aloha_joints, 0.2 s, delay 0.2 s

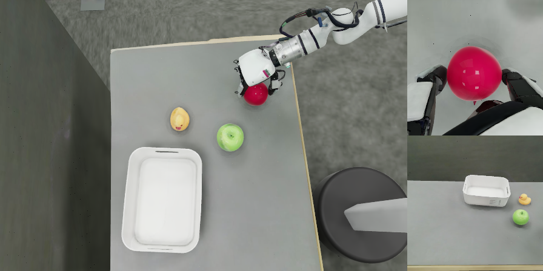R joints -70 -39 -48 99 -1 12 65, 298 -168 41, -1 14 -99, 100 0 -1, 73, tips 26 21 157, 23 119 166, 3 66 88, -17 69 81, -37 69 77. Camera 495 216 961, -2 -27 -96, -100 9 0
[-1.222, -0.682, -0.843, 1.731, -0.023, 0.212, 1.130, 0.77, 0.026, 0.021, 0.157, 0.023, 0.119, 0.166, 0.003, 0.066, 0.088, -0.017, 0.069, 0.081, -0.037, 0.069, 0.077]

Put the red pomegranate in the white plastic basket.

[-1.494, -0.647, -0.572, 1.875, 0.026, 0.147, 1.243, 0.30, 0.026, 0.021, 0.157, 0.023, 0.119, 0.166, 0.003, 0.066, 0.088, -0.017, 0.069, 0.081, -0.037, 0.069, 0.077]
